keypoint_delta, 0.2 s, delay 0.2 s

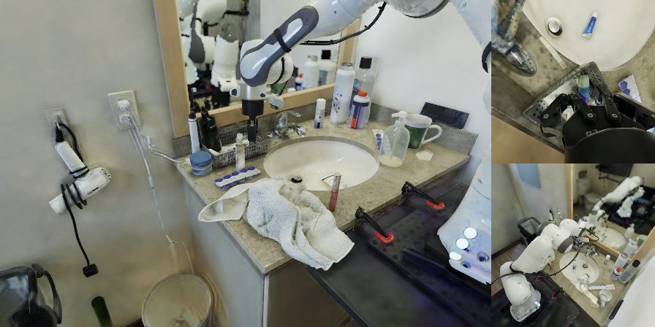R 19 474 911, -1 98 -18, -6 -18 -98, 46. Camera 503, -1 51 86, 100 1 0

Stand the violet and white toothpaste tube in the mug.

R494509505491494461497508541
